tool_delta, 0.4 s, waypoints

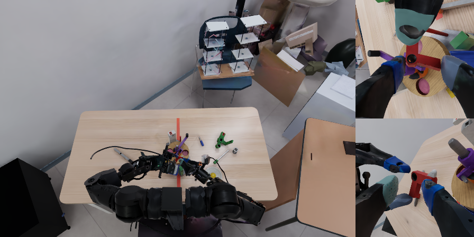R 0 1025 377, -76 2 65, 42 77 48, 28. L -35 1034 379, 67 66 33, -25 62 -74, 36. Camera 1224, -2 86 52, 100 2 0

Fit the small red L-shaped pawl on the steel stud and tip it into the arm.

R499501504499500500472 L501500500500502500488
